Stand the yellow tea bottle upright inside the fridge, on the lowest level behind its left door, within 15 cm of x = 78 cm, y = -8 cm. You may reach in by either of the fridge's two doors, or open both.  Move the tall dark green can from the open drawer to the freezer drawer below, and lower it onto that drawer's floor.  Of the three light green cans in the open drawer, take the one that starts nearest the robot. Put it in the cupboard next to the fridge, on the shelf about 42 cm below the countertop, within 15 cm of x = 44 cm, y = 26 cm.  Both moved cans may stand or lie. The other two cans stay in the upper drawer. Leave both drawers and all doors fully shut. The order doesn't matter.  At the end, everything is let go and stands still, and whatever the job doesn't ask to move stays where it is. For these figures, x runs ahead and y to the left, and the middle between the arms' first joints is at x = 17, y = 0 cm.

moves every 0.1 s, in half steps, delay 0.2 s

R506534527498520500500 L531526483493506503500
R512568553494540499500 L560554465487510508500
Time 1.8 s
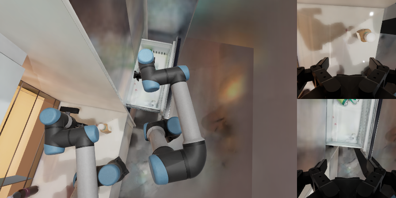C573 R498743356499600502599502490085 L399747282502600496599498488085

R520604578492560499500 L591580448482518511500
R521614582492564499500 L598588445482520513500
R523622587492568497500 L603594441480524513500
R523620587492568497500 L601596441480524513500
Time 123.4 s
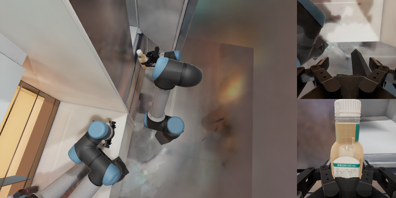C573 R489797428411543515518504598054 L449749271500600500520500598085

R389488600515490496490
R381490584512486498490
R364496555504476499490
R352498541498472500490
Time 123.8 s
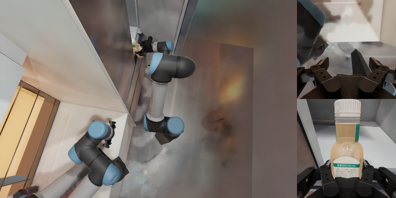C573 R474794450412543519519495598054 L449749271500600500520500598085

R358506514492466499490
R371510498488466498490
R425510490492478499490
R466504497496492499490
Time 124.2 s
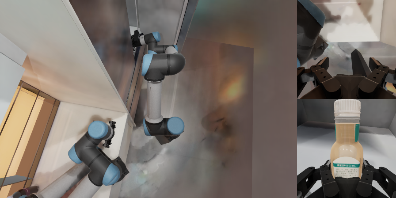C573 R449794457410544502501497600054 L449749271500600500520500598085

hold
hold
hold
hold
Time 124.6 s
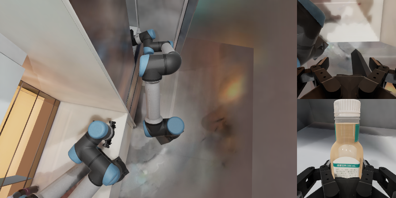C573 R443795456411544495495500600054 L449749271500600500520500598085

R471506489494490499490
R445510479488480498490
R430510467482472499490
R437508462482472501490
R445504453481470503490
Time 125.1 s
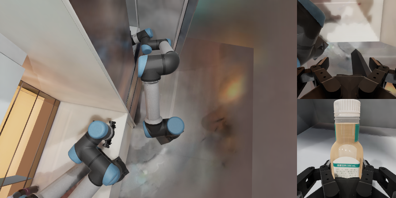C573 R437796454412545486487505599054 L449749271500600500520500598085

R447502449483470505490
R455500440484470510490
R459500437486470512490
R463500425489468517490
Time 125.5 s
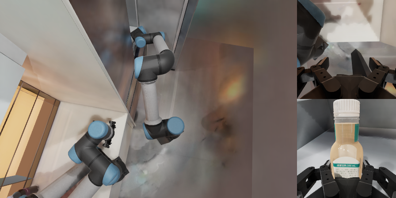C573 R427797445415540465469516594054 L449749271500600500520500598085

R464500421493466519490
R467504416500466524490
R469504416503468529490
R473506417507468532490
